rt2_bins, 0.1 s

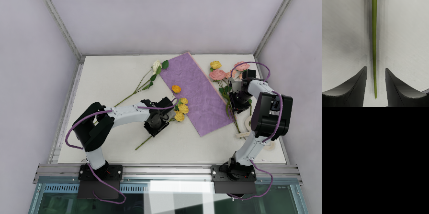R 316 -370 31, 16 4 -99, -18 98 2, 21. L 191 69 34, 10 -10 -99, -74 -67 -1, 28. Camera -172 7 950, 49 2 -87, 1 -100 -2

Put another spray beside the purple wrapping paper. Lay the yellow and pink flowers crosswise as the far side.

0 128 128 125 128 128 128 192 128 128 123 128 128 128 175
